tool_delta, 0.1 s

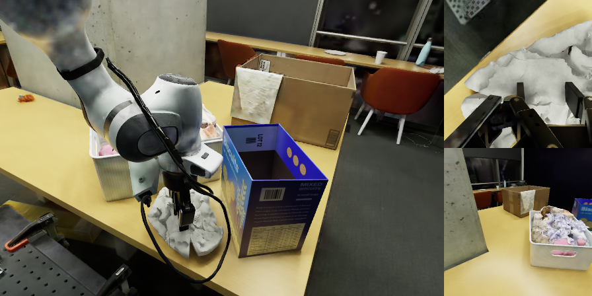R -67 483 459, 0 100 0, -37 0 93, 49. Camera 542, 4 51 86, 100 -7 0

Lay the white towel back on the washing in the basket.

R505487458500500500460
